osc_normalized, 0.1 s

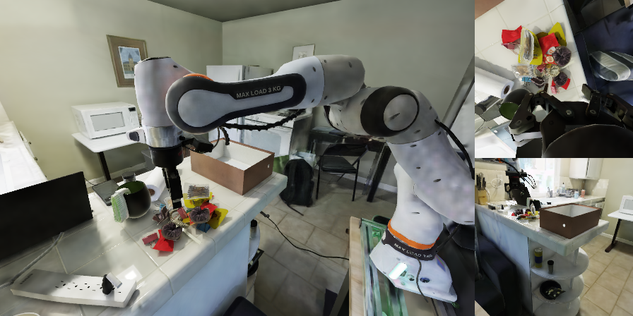R 625 394 146, 0 0 -100, -84 54 0, 82. Camera 262 676 471, 45 -79 -42, -86 -51 2

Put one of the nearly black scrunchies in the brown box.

[0.000, 0.000, 0.000, 0.005, 0.001, 0.004, -0.88]
